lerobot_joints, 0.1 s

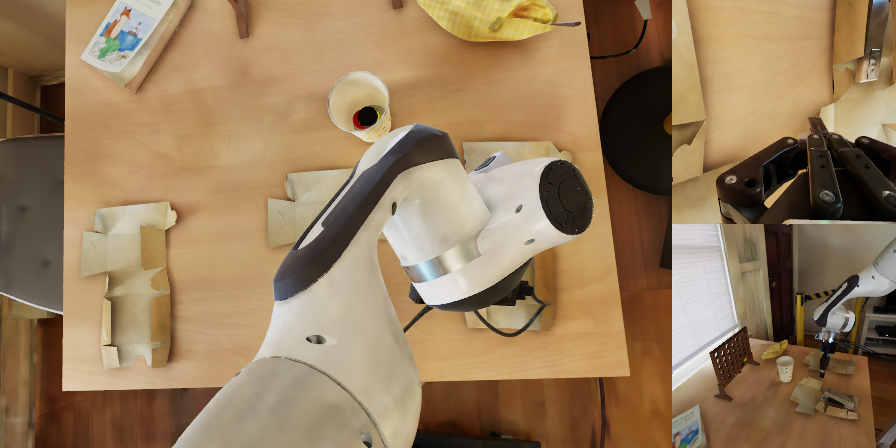R joints -6 36 -16 -112 49 123 -55, 548 -98 38, 1 53 -85, 0 85 53, 1. Camera 459 -200 848, 12 24 -96, 2 -97 -24
{"j1.pos": -6.1, "j2.pos": 35.8, "j3.pos": -15.6, "j4.pos": -111.9, "j5.pos": 49.0, "j6.pos": 123.3, "j7.pos": -54.8, "grip.pos": 1}

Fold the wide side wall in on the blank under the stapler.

{"j1.pos": -6.4, "j2.pos": 39.5, "j3.pos": -15.7, "j4.pos": -106.8, "j5.pos": 47.9, "j6.pos": 121.1, "j7.pos": -54.1, "grip.pos": 1}
